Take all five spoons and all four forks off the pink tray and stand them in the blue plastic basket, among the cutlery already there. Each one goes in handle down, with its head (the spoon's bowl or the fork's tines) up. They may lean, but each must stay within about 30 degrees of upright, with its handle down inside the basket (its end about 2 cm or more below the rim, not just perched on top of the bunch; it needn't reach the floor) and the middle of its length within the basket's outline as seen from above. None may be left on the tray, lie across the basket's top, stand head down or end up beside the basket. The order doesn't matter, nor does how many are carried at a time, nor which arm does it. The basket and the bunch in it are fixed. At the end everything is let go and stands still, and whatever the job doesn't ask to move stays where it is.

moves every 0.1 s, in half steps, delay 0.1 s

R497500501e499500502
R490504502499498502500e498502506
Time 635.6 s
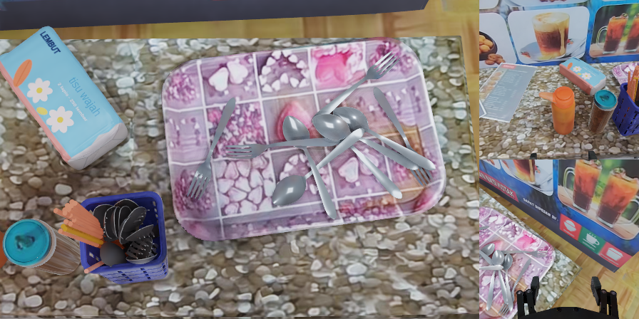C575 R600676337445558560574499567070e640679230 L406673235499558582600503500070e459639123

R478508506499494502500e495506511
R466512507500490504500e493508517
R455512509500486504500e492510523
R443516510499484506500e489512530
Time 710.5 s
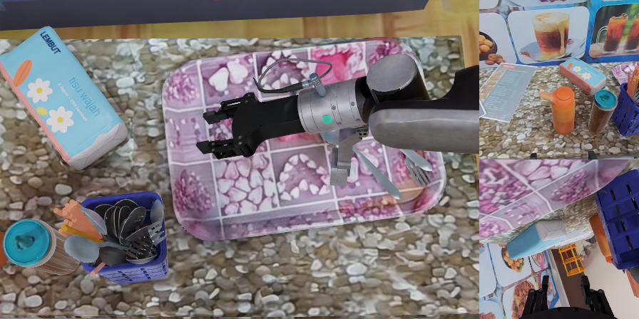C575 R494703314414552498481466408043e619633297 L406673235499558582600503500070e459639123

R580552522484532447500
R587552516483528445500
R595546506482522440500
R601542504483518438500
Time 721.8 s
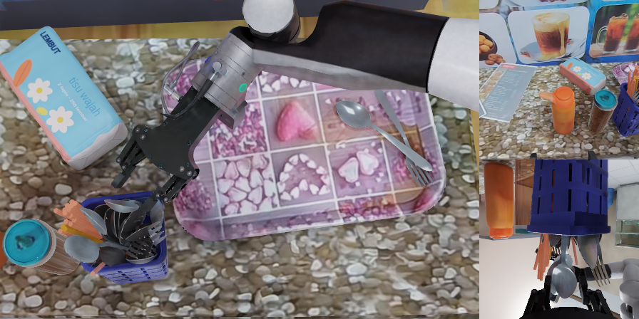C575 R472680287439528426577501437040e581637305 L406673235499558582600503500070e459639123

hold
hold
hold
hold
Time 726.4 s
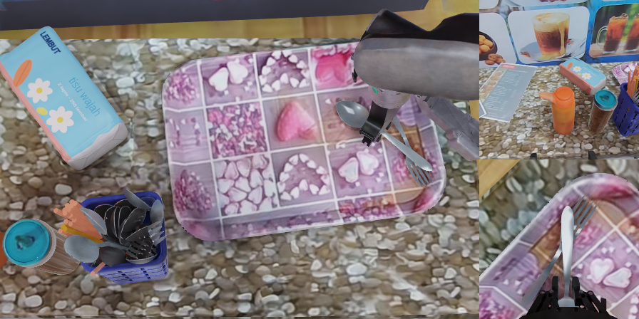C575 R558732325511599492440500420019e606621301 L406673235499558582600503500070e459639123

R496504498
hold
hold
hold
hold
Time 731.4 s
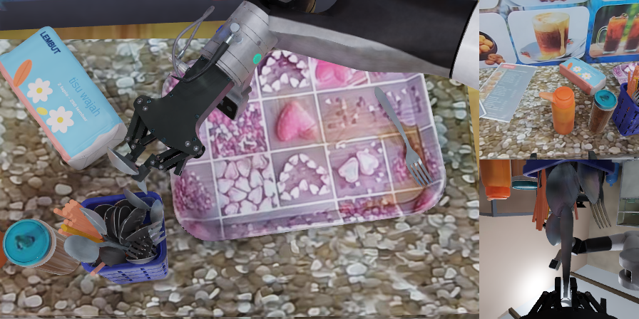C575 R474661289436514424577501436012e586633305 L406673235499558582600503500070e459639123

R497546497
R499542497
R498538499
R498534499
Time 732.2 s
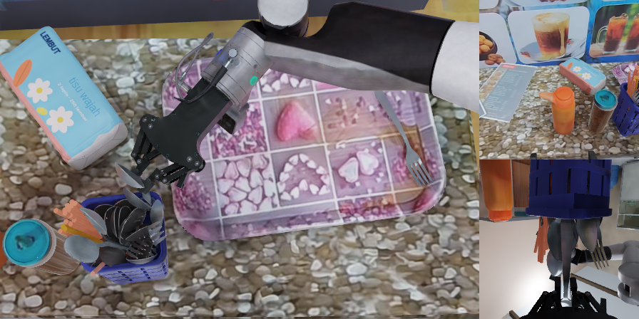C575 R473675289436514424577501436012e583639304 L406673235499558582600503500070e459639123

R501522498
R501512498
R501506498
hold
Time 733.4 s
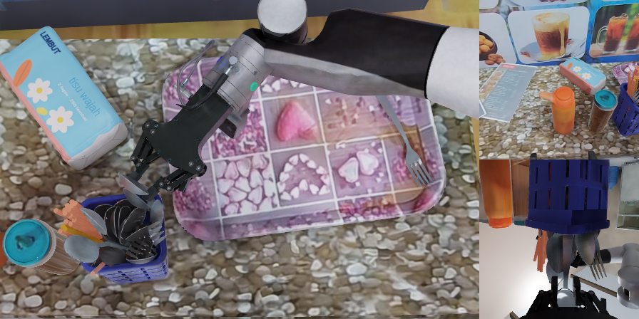C575 R474679289436514424577500436029e582641304 L406673235499558582600503500070e459639123

R500500500500502500506
hold
hold
R500500504
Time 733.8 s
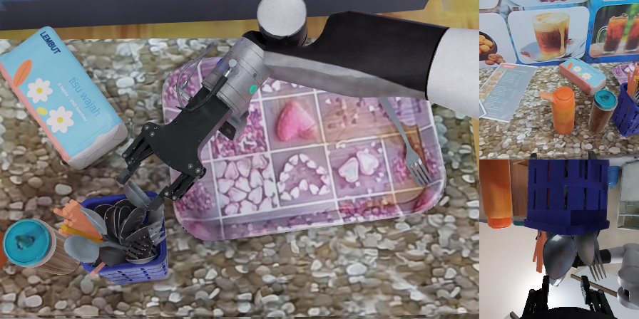C575 R473679288436514424576500436043e582641304 L406673235499558582600503500070e459639123

R500500504
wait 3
R504500506
R508498508
R514496517500502500500
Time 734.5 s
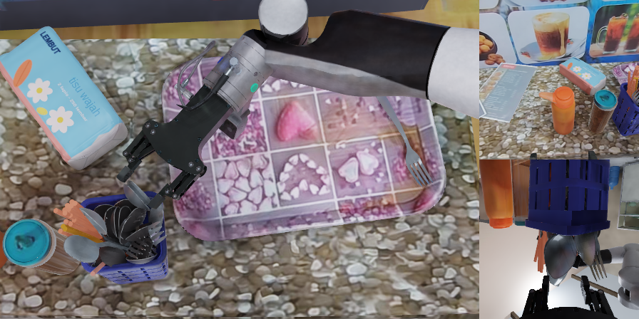C575 R474679289436514425576500435043e583641304 L406673235499558582600503500070e459639123

R521492527500506500500
R537494536500512491500
R551500539499518482500
R568514538498522464500
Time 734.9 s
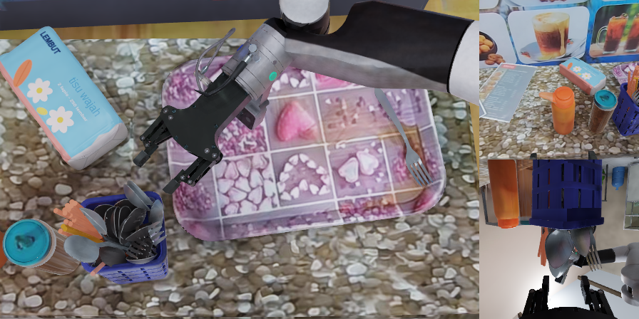C575 R479679294432517429572496431043e589638304 L406673235499558582600503500070e459639123

R582528533497524453500
R589534532495524446500
R592542529496526439500
R591544526496530439500
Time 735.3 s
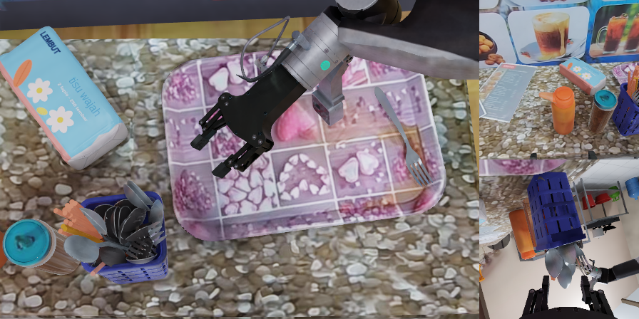C575 R496686301431541440552470420043e604629302 L406673235499558582600503500070e459639123

R592542525497532442500
R591542526498536445500e549452473
R589540526499540447500e544460473
R592542525503544449500
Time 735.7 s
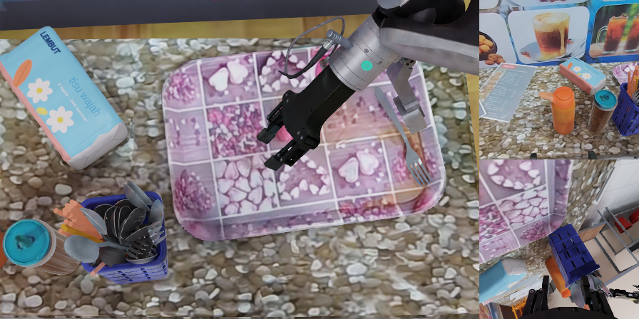C575 R515697306442567455512453413043e615620298 L406673235499558582600503500070e459639123

R590542524504546451500
R591542522504548456500
R591544522506548457500
R591546522509552460500
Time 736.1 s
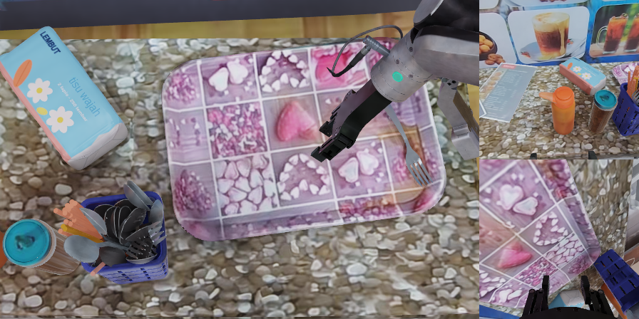C575 R534707312457587476464459416043e624617292 L406673235499558582600503500070e459639123

R589546521512554462500
R594546519513556464500
R595546522517556466500
R582542516516550474500e533530479
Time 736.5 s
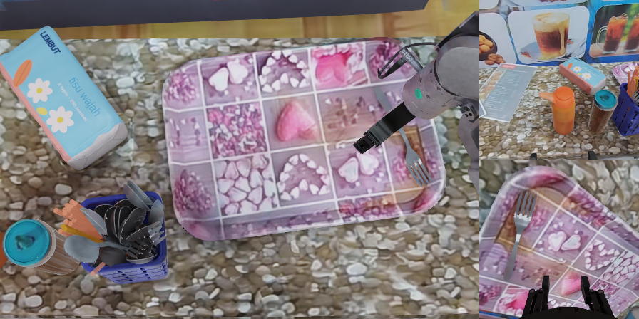C575 R553717318478598498425482436043e630618288 L406673235499558582600503500070e459639123

R570536515516544479500e531542483
R547530503508532486500
R527520499505518493500
R513508501503508497500
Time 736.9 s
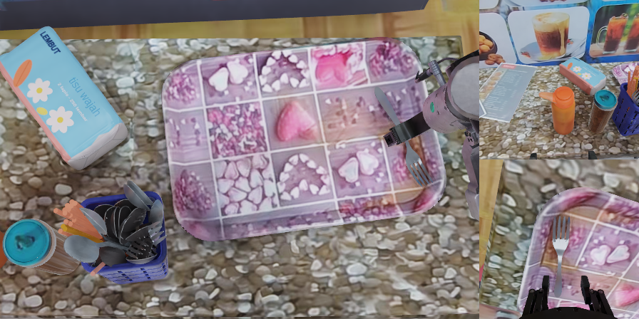C575 R566723321493599512409499459043e635622285 L406673235499558582600503500070e459639123

R506504496e506514496
Re505512498
R498502495
hold
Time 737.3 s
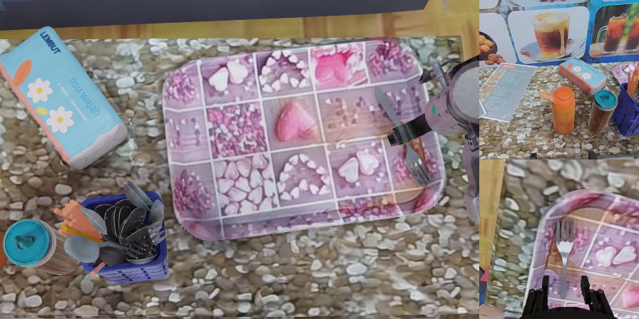C575 R567724321495599513408500461043e636624284 L406673235499558582600503500070e459639123

hold
hold
R498502499500500500475
R499508502500500500475
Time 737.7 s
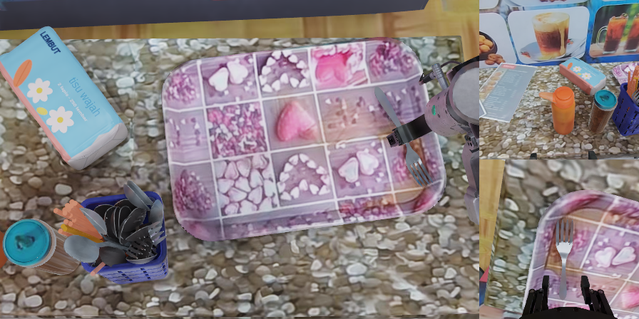C575 R567724321495599513408500461039e635624284 L406673235499558582600503500070e459639123

R499518502500500500483
R497524501
R498530499e498520506
R501534498e498524506
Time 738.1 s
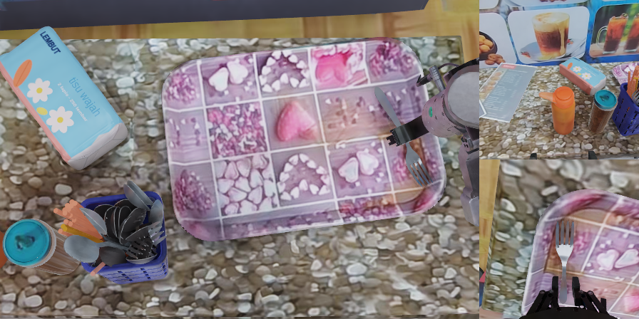C575 R567727322494599514408500461018e635625285 L406673235499558582600503500070e459639123

R502528496
R502518496
R498508499
R498504499
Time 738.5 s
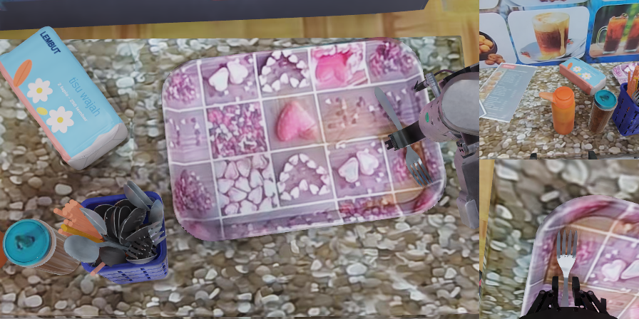C575 R568732321495599513408500461018e634628286 L406673235499558582600503500070e459639123

hold
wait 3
R497502501
R497504501499498502500
R500506500
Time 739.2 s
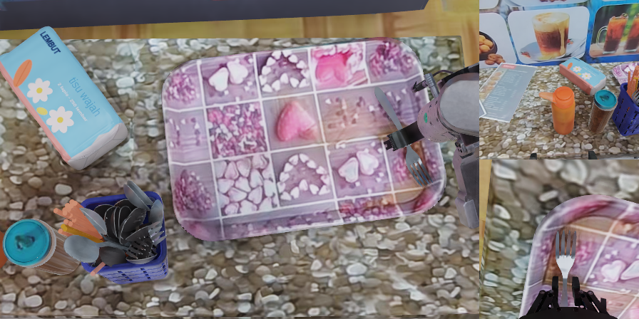C575 R567732321494599513408500461018e634628286 L406673235499558582600503500070e459639123

R503506499
R501506498
R501508498
R501508498
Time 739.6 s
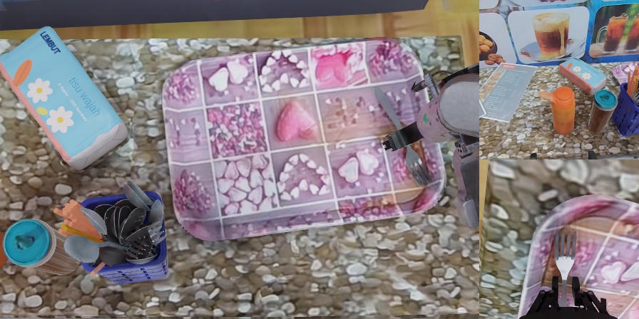C575 R567733322494599513408499460018e634628287 L406673235499558582600503500070e459639123

R501508498
R501504498
hold
hold
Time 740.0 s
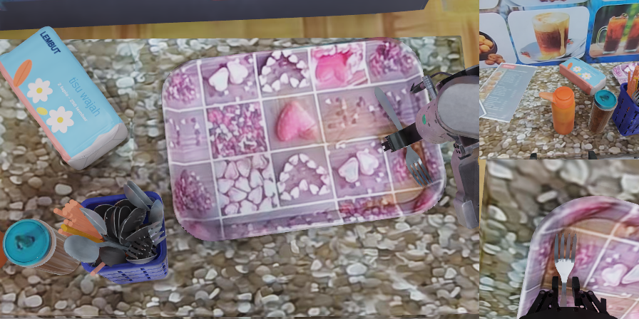C575 R567734321494599513408499460018e633629287 L406673235499558582600503500070e459639123

hold
R502502501498500499482
R502502501498500499482
R500502500500500500491
R499504497500500500494
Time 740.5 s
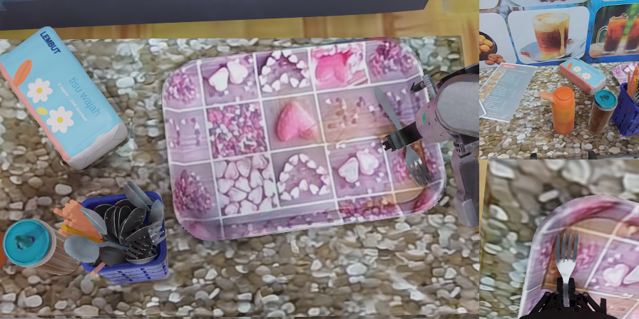C575 R567734322494599513408500461007e633629287 L406673235499558582600503500070e459639123

R499498497500500500494
R501492498500500500494
R499470497
R497450501
